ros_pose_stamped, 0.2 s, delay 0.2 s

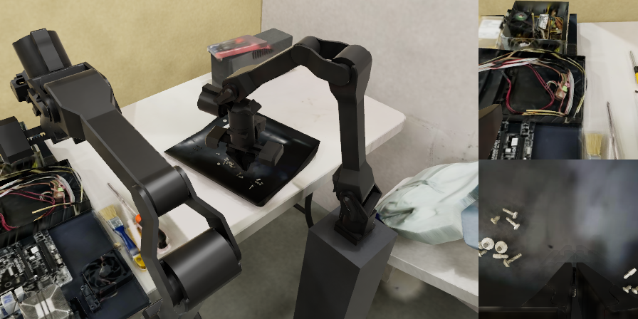R 297 -172 27, 1 -11 -99, -94 -35 3, 1. L 350 222 298, 78 -2 -63, -3 -100 -1, 86. Camera -286 367 718, 57 -51 -64, -66 -75 1
right_pose: {position: {x: 0.2973, y: -0.1719, z: 0.0270}, orientation: {x: 0.821, y: -0.568, z: 0.034, w: 0.043}}
right_gripper: {position: 0.0015}
left_pose: {position: {x: 0.3505, y: 0.2215, z: 0.2975}, orientation: {x: 0.902, y: -0.015, z: 0.431, w: 0.003}}
left_gripper: {position: 0.0860}

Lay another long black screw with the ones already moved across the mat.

right_pose: {position: {x: 0.2988, y: -0.1710, z: 0.0362}, orientation: {x: 0.824, y: -0.564, z: 0.035, w: 0.042}}
right_gripper: {position: 0.0000}
left_pose: {position: {x: 0.3504, y: 0.2213, z: 0.2976}, orientation: {x: 0.902, y: -0.016, z: 0.431, w: 0.003}}
